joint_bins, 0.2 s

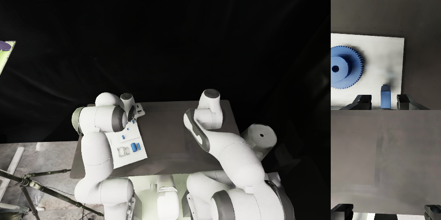R joints 0 -39 0 -159 -1 120 44, 331 -251 311, 1 -1 -100, 2 -100 1, 78. L joints -3 30 -3 -126 5 155 15, 547 193 50, 0 1 -100, 35 -94 -1, 28. Camera -178 -7 1208, 57 -4 -82, -6 -100 1

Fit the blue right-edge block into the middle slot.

128 128 128 128 128 128 128 255 128 128 128 128 128 128 128 92
